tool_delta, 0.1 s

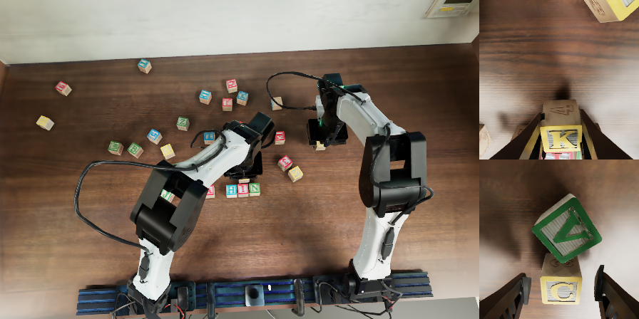R 237 879 395, 0 100 -1, 100 0 5, 60. L 4 876 294, 0 100 0, 100 0 7, 30. Camera 908, -1 93 36, 100 1 0

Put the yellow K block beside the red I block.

R499500504500499500501 L494495507501498500484
